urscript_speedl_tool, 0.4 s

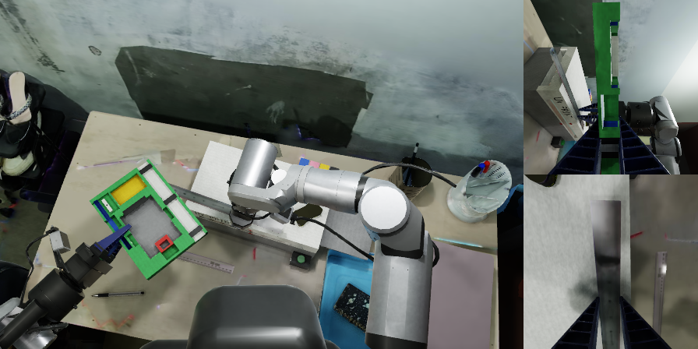R -27 1077 315, -1 100 0, -35 0 -94, 25. L -280 971 250, 64 0 77, 0 -100 0, 18. Camera 1221, 1 93 36, 100 -2 0

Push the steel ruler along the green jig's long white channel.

speedl(in_tool([0.003, 0.001, -0.080, 0.00, 0.01, 0.00]), a=5) # right
rq_move(204) # right
speedl(in_tool([0.000, 0.000, 0.000, 0.00, 0.00, 0.00]), a=5) # left
rq_move(255) # left
